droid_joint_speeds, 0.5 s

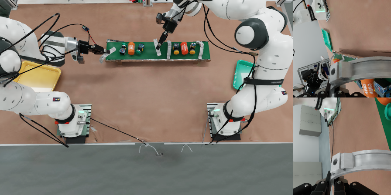R joints 12 37 21 -91 42 91 -50, 389 -61 229, -75 50 -44, 46 -9 -88, 9. L joints 4 -5 -9 -154 -84 107 -106, 362 257 229, -3 -94 -33, 27 31 -91, 9. Camera -178 14 1068, 27 0 -96, -1 -100 -1

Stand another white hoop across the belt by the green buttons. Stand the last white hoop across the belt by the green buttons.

[0.03, 0.11, 0.04, 0.00, 0.10, 0.35, -0.25, 1.00, -0.03, -0.02, -0.05, -0.01, -0.28, 0.19, -0.32, 1.00]
